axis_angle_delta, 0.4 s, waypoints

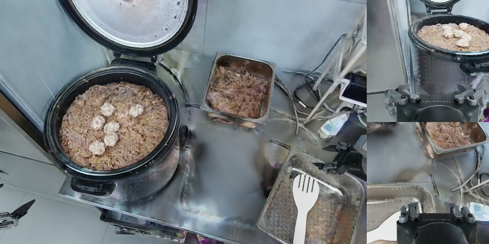R 432 -408 160, 47 22 -86, 72 -65 23, 59. L 302 448 276, 73 -35 -58, -41 -91 2, 102. Camera 95 34 951, 51 -1 -86, -2 -100 0

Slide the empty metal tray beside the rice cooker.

right position: -4.0 -8.1 -0.8; rotation: -0.68 0.09 0.73 9.8; gripper: 6.0
